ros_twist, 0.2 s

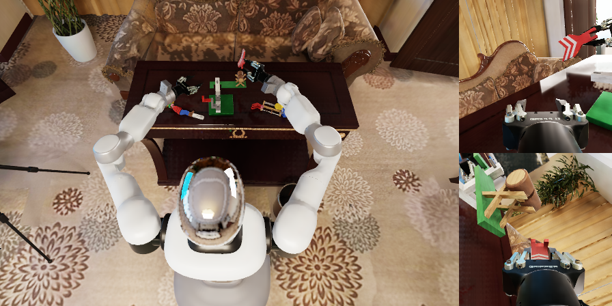R 859 -77 162, 73 68 -7, 37 -30 88, 34. L 839 159 58, 76 -60 -23, -64 -76 -14, 63. Camera -162 -37 1054, 49 1 -87, 3 -100 1

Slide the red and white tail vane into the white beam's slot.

right_twist: {linear: {x: 0.048, y: 0.089, z: -0.112}, angular: {x: -0.28, y: -0.35, z: -0.02}}
right_gripper: {position: 0.000}
left_twist: {linear: {x: 0.000, y: 0.000, z: 0.000}, angular: {x: -0.01, y: 0.01, z: 0.00}}
left_gripper: {position: 0.065}
